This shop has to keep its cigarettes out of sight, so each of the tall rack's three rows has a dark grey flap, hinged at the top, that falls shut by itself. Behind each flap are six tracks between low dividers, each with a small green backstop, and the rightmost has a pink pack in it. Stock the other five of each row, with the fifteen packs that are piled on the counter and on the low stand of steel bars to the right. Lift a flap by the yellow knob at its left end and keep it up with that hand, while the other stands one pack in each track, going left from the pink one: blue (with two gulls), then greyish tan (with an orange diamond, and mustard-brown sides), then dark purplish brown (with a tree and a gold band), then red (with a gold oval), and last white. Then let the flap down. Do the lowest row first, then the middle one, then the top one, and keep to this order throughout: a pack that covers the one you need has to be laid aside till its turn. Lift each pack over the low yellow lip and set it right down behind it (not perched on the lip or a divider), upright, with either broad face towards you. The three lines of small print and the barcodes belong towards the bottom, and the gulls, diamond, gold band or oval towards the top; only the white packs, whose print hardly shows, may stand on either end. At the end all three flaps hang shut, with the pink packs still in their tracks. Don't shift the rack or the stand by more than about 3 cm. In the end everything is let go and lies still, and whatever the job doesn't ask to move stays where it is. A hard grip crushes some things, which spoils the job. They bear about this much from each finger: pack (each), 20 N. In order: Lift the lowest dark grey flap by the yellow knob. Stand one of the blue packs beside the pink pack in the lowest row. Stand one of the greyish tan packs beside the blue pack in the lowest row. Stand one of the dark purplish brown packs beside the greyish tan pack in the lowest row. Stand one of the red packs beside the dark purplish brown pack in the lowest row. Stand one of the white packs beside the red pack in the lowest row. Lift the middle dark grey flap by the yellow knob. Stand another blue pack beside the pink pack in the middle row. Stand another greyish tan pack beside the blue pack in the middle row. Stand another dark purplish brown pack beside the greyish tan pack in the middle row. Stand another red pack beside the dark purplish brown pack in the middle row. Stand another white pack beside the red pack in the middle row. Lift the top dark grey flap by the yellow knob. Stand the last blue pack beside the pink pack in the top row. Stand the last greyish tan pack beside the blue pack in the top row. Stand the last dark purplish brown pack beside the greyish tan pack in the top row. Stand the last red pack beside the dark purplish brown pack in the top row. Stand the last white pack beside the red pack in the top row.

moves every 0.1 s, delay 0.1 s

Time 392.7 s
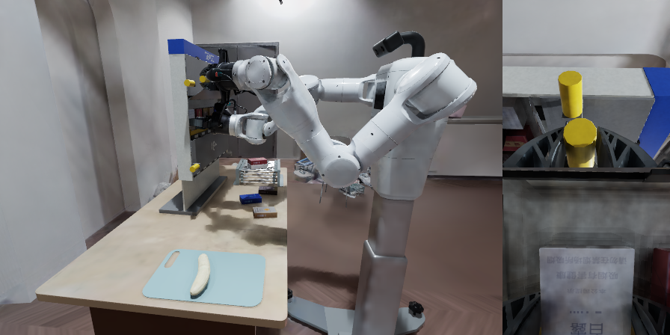C516 R440522494402491517517500599055e556495532 L460486469423500564500400500020e560545429

R500500500500501500512
R500500500500500500508
hold
R511500500
R521500498
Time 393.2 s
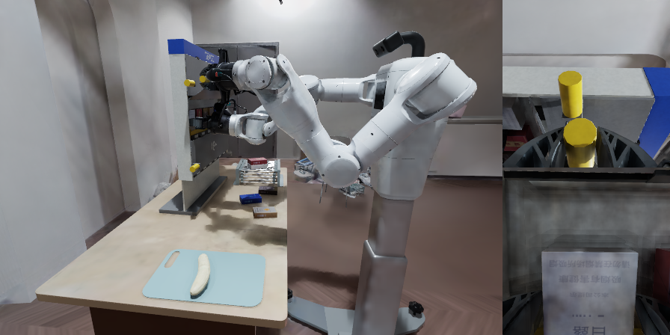C516 R441522493402491517517500599066e557494533 L460486469423500564500400500020e560545429

R528503498500499496500
R531506499500498493500
R528510504501497487500
R524514506501496483500e514491530
R524513508500496482500e516494531
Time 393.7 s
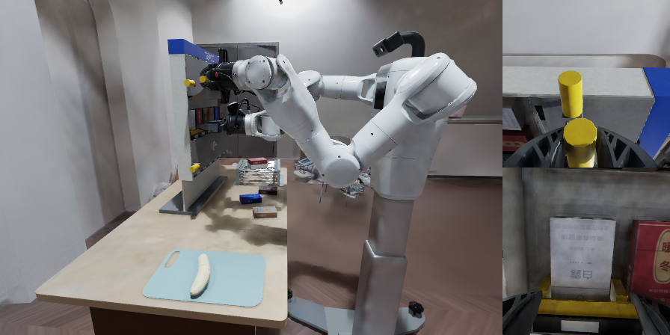C516 R454527493401506514514496599066e560489542 L460486469423500564500400500020e560546429

R526517509500496482500
R526518510500495483500 L503504499
R525519511500496484500 L507508499
R518514510500498489500 L507509499
R518515509500497490500 L507511499
